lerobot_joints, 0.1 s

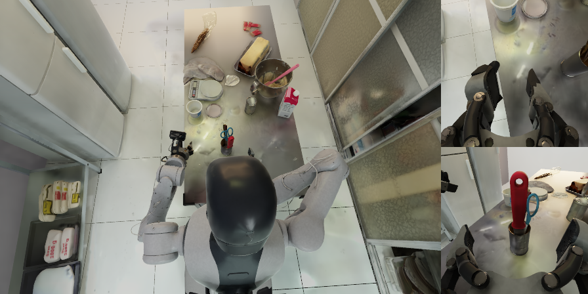R joints -166 52 125 -139 42 56 -88, 371 -62 213, 90 43 7, 43 -90 0, 120. L joints 74 -68 -80 -138 71 15 -81, 442 185 207, 81 -17 -56, -21 -98 0, 34. Camera 13 34 1182, 38 -2 -93, -6 -100 -1
{"right_j1.pos": -166.1, "right_j2.pos": 52.1, "right_j3.pos": 125.5, "right_j4.pos": -138.6, "right_j5.pos": 42.3, "right_j6.pos": 56.1, "right_j7.pos": -87.6, "right_grip.pos": 100, "left_j1.pos": 74.5, "left_j2.pos": -68.2, "left_j3.pos": -79.7, "left_j4.pos": -137.9, "left_j5.pos": 71.3, "left_j6.pos": 15.4, "left_j7.pos": -80.7, "left_grip.pos": 28}

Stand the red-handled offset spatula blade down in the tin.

{"right_j1.pos": -165.9, "right_j2.pos": 50.9, "right_j3.pos": 124.5, "right_j4.pos": -139.9, "right_j5.pos": 40.8, "right_j6.pos": 56.3, "right_j7.pos": -87.2, "right_grip.pos": 100, "left_j1.pos": 74.5, "left_j2.pos": -68.2, "left_j3.pos": -79.7, "left_j4.pos": -137.9, "left_j5.pos": 71.3, "left_j6.pos": 15.4, "left_j7.pos": -80.7, "left_grip.pos": 29}
